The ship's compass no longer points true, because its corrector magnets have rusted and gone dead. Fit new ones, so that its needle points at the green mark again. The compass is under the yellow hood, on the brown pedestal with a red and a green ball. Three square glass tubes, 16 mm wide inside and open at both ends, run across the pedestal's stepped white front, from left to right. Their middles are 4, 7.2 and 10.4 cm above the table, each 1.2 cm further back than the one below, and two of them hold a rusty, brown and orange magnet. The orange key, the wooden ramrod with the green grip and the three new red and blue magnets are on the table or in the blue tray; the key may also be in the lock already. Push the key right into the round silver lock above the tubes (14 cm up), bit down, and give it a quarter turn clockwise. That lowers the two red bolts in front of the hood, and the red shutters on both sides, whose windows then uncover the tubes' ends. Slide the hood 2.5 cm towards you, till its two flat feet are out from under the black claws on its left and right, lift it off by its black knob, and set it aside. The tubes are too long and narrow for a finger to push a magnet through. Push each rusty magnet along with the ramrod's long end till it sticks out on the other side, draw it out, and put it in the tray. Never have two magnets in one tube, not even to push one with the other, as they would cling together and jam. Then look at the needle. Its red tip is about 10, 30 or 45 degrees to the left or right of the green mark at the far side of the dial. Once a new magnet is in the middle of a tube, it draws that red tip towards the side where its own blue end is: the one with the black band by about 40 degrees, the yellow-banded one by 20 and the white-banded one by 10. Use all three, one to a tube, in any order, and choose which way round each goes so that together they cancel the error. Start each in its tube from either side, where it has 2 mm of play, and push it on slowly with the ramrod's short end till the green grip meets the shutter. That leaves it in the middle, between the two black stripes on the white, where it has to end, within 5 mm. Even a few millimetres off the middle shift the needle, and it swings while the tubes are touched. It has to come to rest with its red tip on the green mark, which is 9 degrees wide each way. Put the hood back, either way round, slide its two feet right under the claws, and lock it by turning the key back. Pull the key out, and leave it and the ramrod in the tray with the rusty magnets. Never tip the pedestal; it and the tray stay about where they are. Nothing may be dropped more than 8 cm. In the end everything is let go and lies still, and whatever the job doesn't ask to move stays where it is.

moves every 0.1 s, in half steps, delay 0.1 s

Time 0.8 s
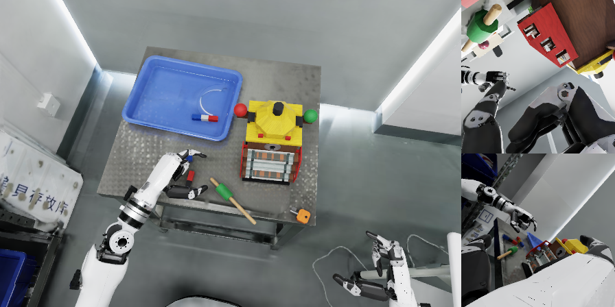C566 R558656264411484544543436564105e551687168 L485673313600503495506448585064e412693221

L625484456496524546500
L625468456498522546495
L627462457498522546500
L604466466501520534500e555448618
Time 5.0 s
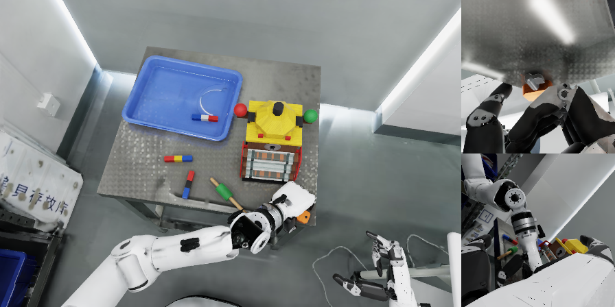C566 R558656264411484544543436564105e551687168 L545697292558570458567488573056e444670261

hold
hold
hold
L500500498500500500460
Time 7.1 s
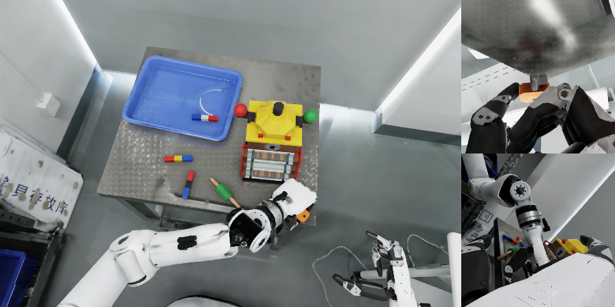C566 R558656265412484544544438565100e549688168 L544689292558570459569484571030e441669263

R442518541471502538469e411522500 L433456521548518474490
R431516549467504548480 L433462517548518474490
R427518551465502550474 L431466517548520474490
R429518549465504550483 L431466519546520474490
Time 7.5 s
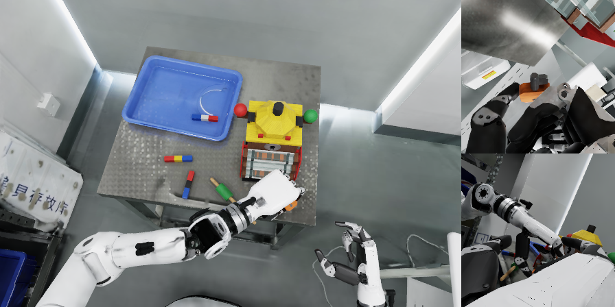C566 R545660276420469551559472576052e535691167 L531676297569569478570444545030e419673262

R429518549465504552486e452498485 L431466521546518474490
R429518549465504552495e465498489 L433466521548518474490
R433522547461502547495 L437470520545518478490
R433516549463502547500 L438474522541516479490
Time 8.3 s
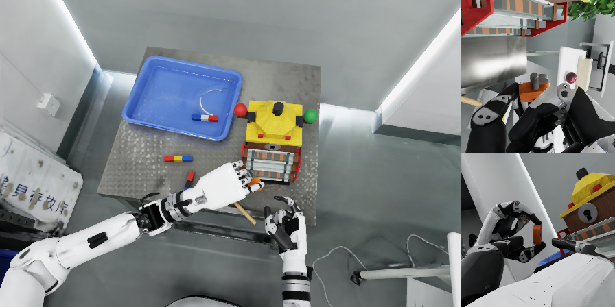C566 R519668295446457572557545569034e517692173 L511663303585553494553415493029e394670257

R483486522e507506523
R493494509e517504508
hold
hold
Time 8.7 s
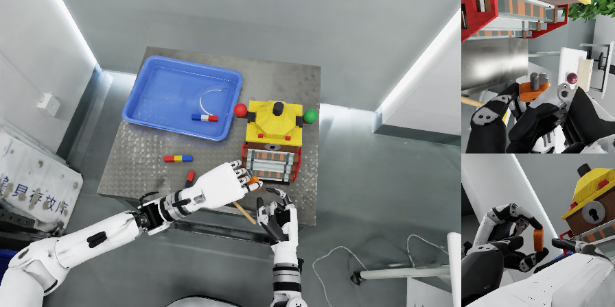C566 R516666298447456572556546569034e516693176 L511663304584553494553415493029e393670257

hold
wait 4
R499498504495496495500
R497496506489492492500
R499488508489490490500e561508528
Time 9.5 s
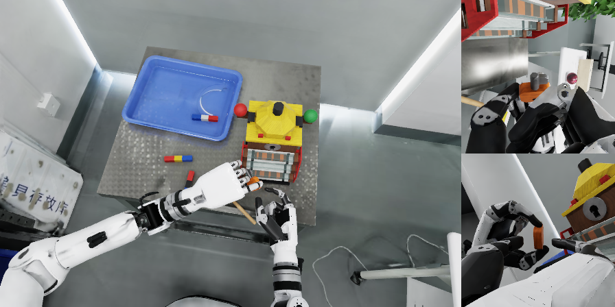C566 R516666298444460572555547569034e519693178 L511663303584553494553415493029e393670257

R499488510489488488500e570508532
R501490510490488485500
R501486510490488486500
R492486511491490489500e549500543
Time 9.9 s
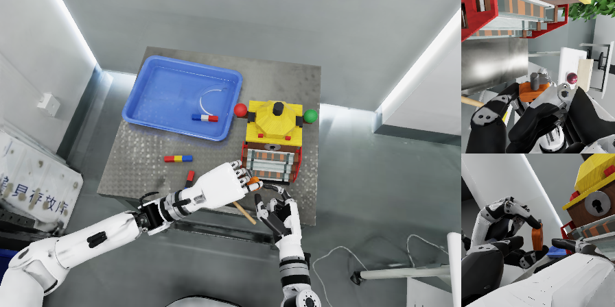C566 R515665300435471570552550569034e529694185 L511663303584553494553415493029e393670257

R490486515493492491500e551498541
R488492516495494491500
R485492520
R486496512
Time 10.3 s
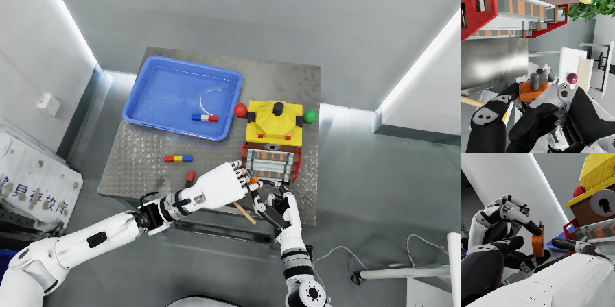C566 R512664303431476569552550569034e534694190 L511663303584553494553415493029e393670257

R495498503e512498502
R500500500500502500469e514498498
R504502501500502500469
R502502500500500500494
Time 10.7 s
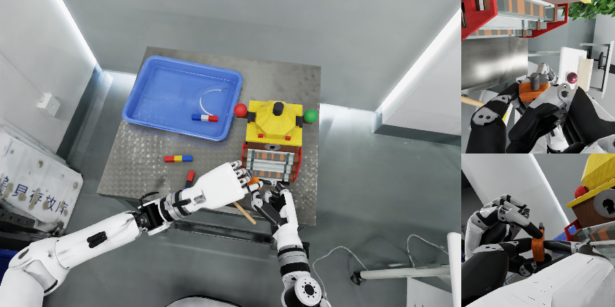C566 R511663304432476569552550569011e535694192 L511663303584553494553415493030e393670257

R502500500500500500494
R502500500500500500494
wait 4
L498500502500500500523
L498500502500500500523
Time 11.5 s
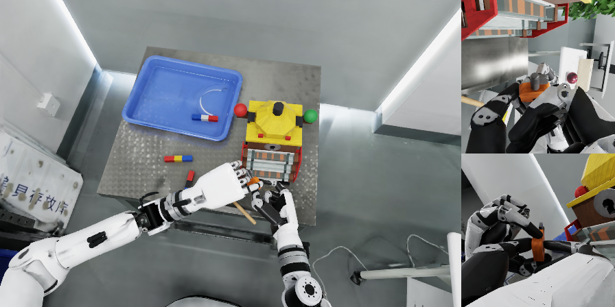C566 R511663304431476569552550569011e536694192 L511664303584553494553415493030e393670257

L500500502500500500519
L500500500500500500505
hold
hold
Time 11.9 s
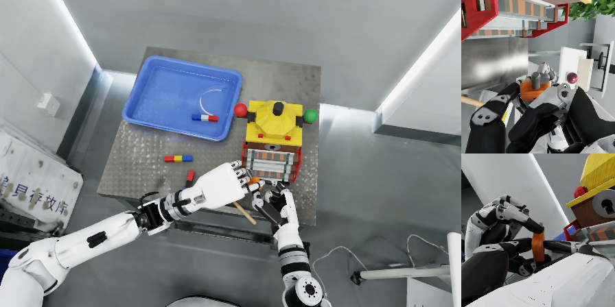C566 R512663304432476569552550569011e538693191 L511664303584553494553415493039e392670257

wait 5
R499500490506498485494 L478488487
R498500482512496469494 L453474471
R504504470519494452494 L444478464
R505506464522494442494e619466470 L447486462
R509508465522494438494e622456476 L438496449
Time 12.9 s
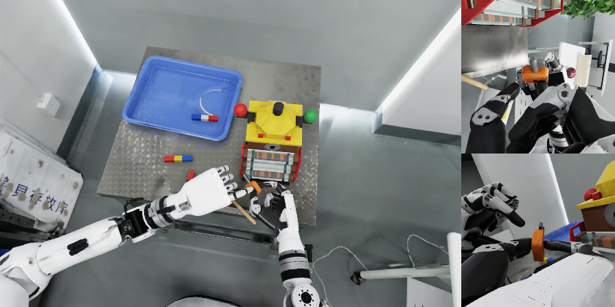C566 R510663300425485564559529575011e547691189 L503659298585553494553415493040e384667253

R514506470523494436494 L426502437
R511502477523492436494 L435506443
R509500481525492437494 L448508455
R510498489525494437494 L473504476
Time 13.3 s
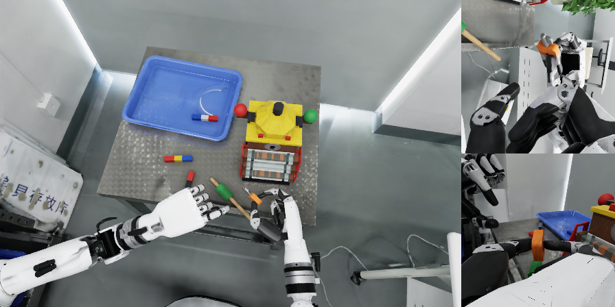C566 R511664294421512560558485580011e568681187 L490658286585553494552415493040e372663245

R511498495524494439494 L491504493
R512496502524492439494
R511498506524492439494
R513496508524494439494
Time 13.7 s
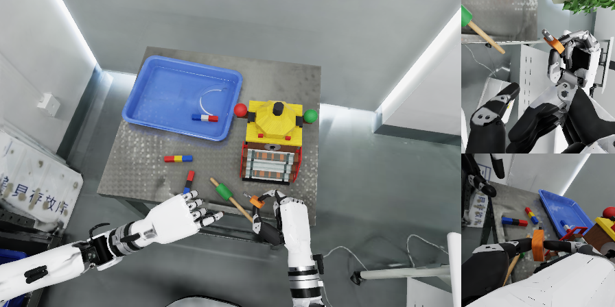C566 R512664293428535560539450577011e580672190 L489658285584553494553415493040e369661243

R513494508524494439494
R515494510526494439494
R515492510526494439494
R515492510526494439494
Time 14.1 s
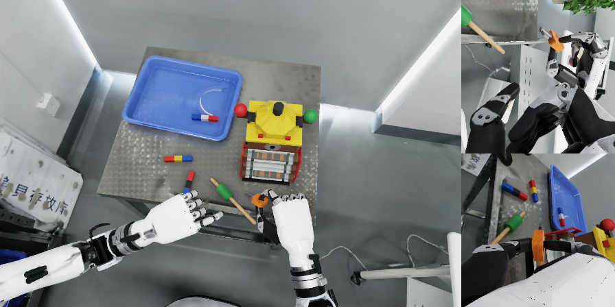C566 R513664294441550563512428569011e587663195 L489659285584553494553415493040e369661243

R515490510526494439494e520466517
R515492510526494441494e516470514
R509498507524494443494
R509496507524494441494
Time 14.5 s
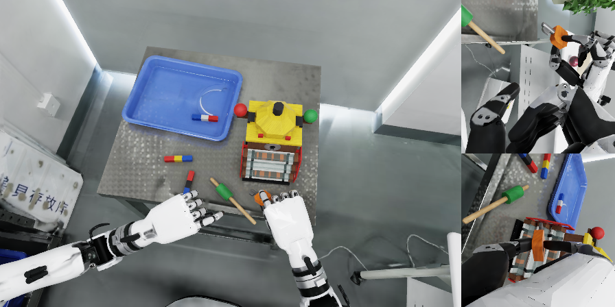C566 R514665295464560571471420553011e592655199 L489659285584553494553415493040e369661243

R511490510526494441494
R513492512526494441494
R512494516524494441494
R511492520524494441494
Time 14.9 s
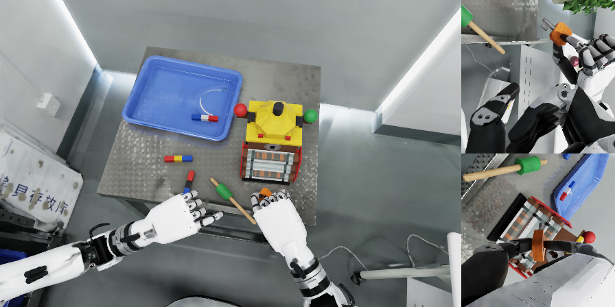C566 R516665296486558581436433537011e594650202 L489659285584553494553415493040e369661243

R511492522526494441494
R510492528526494441494e500490514
R512494532526494443494e498494518
R509496538524494445494
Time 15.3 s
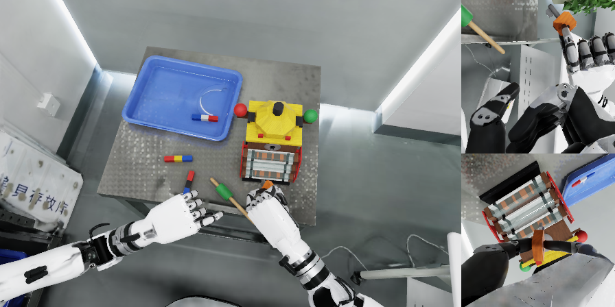C566 R518664300502546589413457525011e595646205 L489659285584553494553415493040e369661243

R508498542524494443494
R508490544523494449494
R507492539518494456494
R505490541514496472494
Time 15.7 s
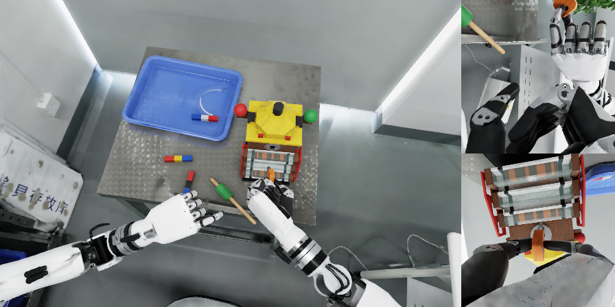C566 R520665309514527595401494516011e594644210 L489659285584553494553415493040e369661243

R502490545508496485494
R498494528505498495494
R497494510e495510505
R496498499
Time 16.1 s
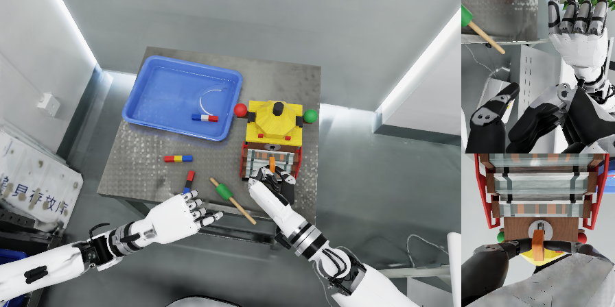C566 R521664315515522596401500515011e593644214 L489659285584553494553415493040e369661243

R496504497
R496504497
R496502499
hold
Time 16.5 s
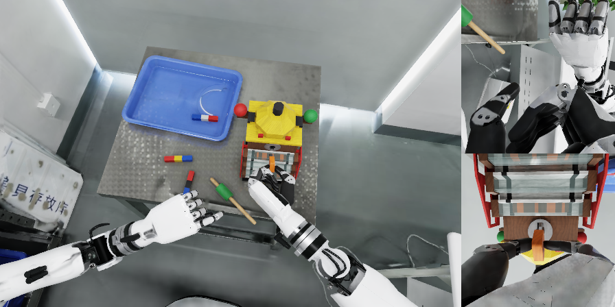C566 R521664315514522596401500515011e593645214 L489659285584553494553415493040e369661243

hold
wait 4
R500500500500502500494
R502500500500504500494
R500500500500504500494
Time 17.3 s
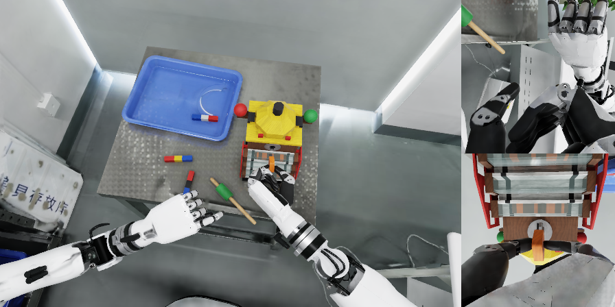C566 R521664315515522596401500516011e592645214 L489659285584553494553415493040e369661243

R500500500500504500494
R500500500500506500494
R500502500
R500502500500504500494
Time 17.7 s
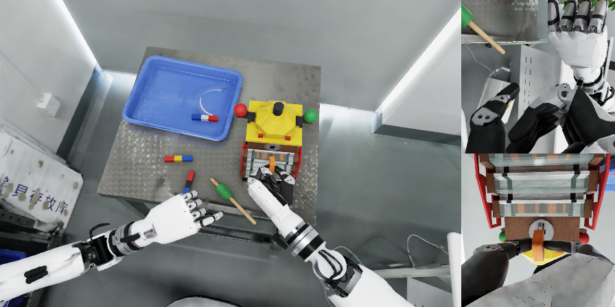C566 R521664315518522596402500518011e592646214 L489659285584553494553415493040e369661243

R502502502500506500494
hold
R500502500500504500494
R502502500498506500494
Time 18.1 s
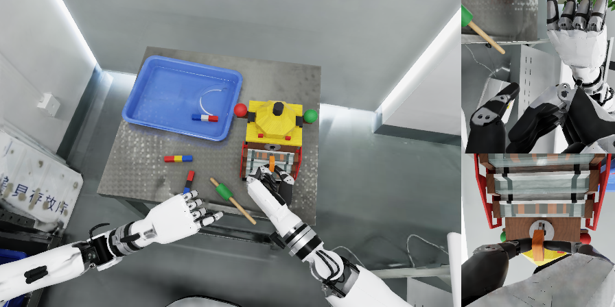C566 R521664315520522595402500521011e591646215 L489659285584553494553415493040e369661243

hold
R500500502500504500494
R503500505
R501500504
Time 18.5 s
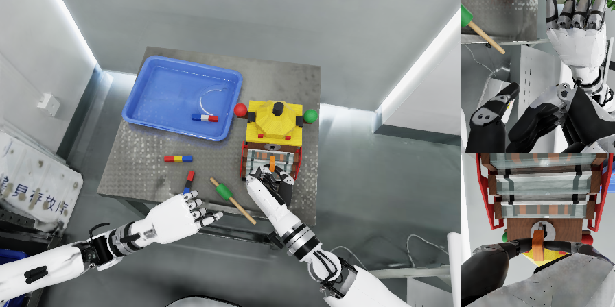C566 R521664315522522595403500523011e591647215 L489659285584553494553415493040e369661243

R503500506
R503500508
R503500508
R503500506
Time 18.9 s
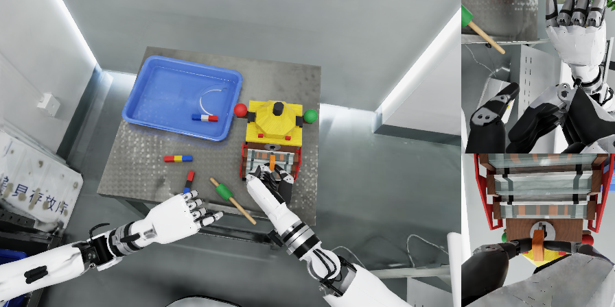C566 R521664316522522595403500523011e591647216 L489659285584553494553415493040e369661243

R503498506
R503498508
R503498508
R503500508
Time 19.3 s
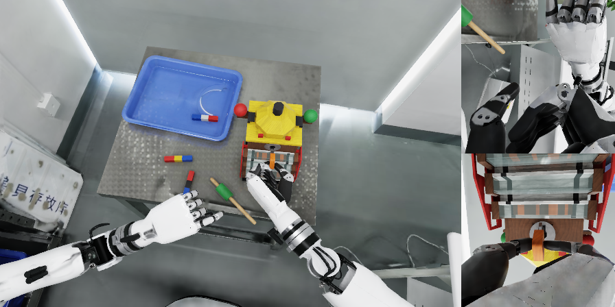C566 R521664317522522595403500523011e591647216 L489659285584553494553415493040e369661243

R503500508
R503498506
R503498506
R503498508
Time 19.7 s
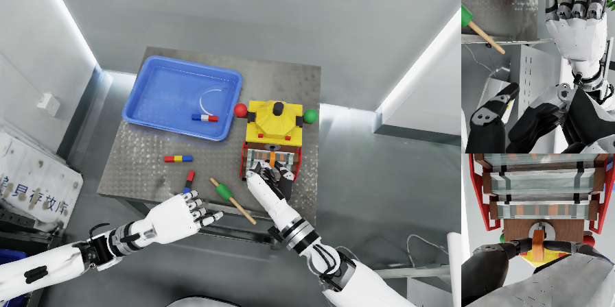C566 R521664318522522595403500523011e590647217 L489659285584553494553415493040e369661243

R503500508
R503500508
R503500508
R500500500500500500494
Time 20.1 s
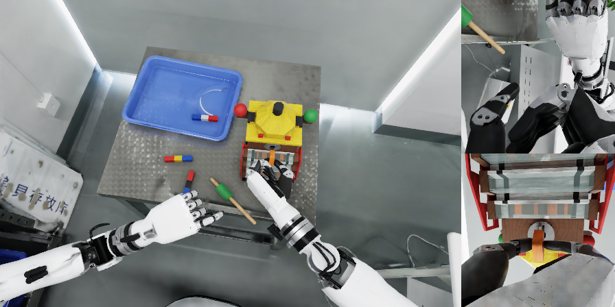C566 R521664319522522595402500522011e590647217 L489659285584553494553415493040e369661243

R500500500
hold
hold
hold
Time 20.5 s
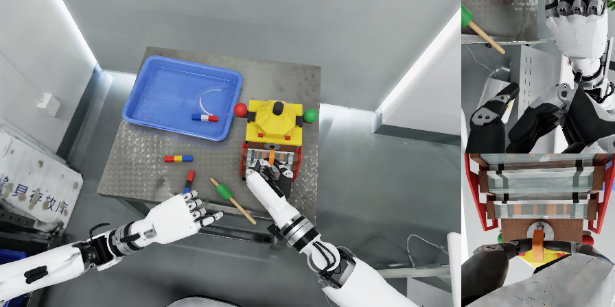C566 R521664319521522595402500522011e590647217 L489659285584553494553415493040e369661243

R503500496
R503500492
R501500492
R503502492
R503502490500504500494
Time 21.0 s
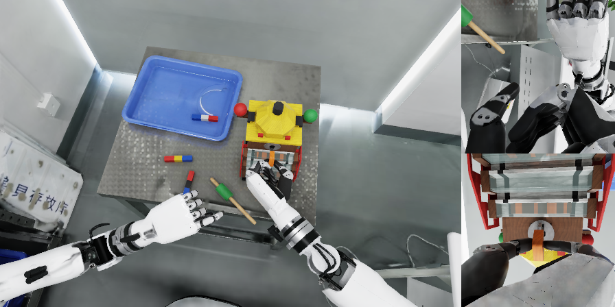C566 R521664318521522595402500522011e590647217 L489659285584553494553415493040e369661243

R503504490
R501504490
R503504490
R503502492
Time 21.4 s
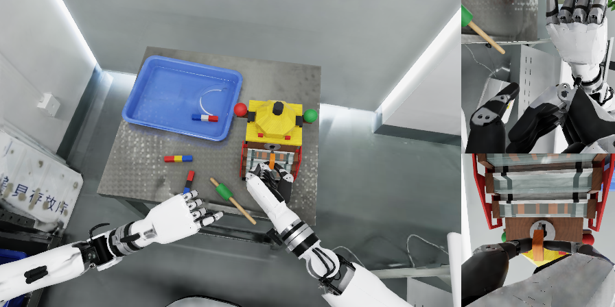C566 R521664316523522595403500523011e591647216 L489659285584553494553415493040e369661243

R503502496
hold
R502502502
R503502505
R503502506
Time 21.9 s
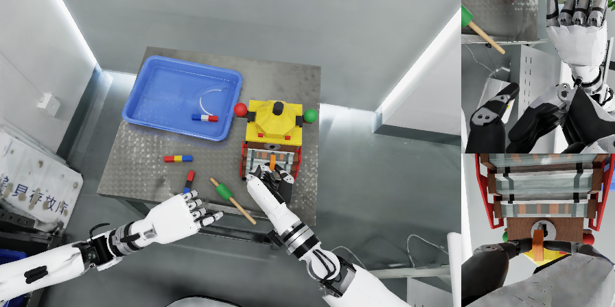C566 R521664316523522595403500524011e591647216 L489659285584553494553415493040e369661243

R501500506
R499498506
R499498506
R501498508
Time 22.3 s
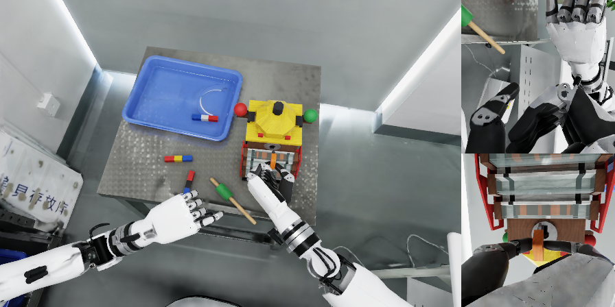C566 R522664317523522595403500524011e591647216 L489659285584553494553415493040e369661243

R501500508
R501498508
R499498506
R501498506
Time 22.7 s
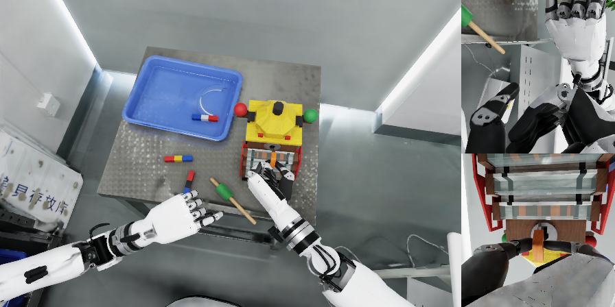C566 R522665318523522595403500524011e590647217 L489659285584553494553415493040e369661243

R501498508
R501496508
R500500500
R500500500
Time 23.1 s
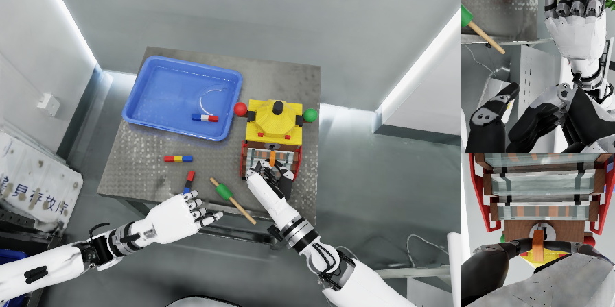C566 R521665319523522595403500523011e590647217 L489659285584553494553415493040e369661243

hold
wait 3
R500500502
R501500504
R501500506
